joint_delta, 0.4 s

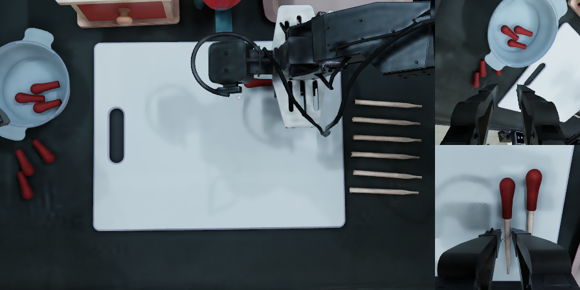R joints -1 9 29 -2 47 1, 6 -119 27, 1 5 -100, 100 0 1, 5. L joints -24 -36 55 8 51 30, -61 256 121, -6 -34 -94, 55 -80 26, 24. Camera -129 -5 714, 7 -2 -100, -2 -100 2

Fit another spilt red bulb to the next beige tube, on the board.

R503516487507498499495 L503657442497520485501
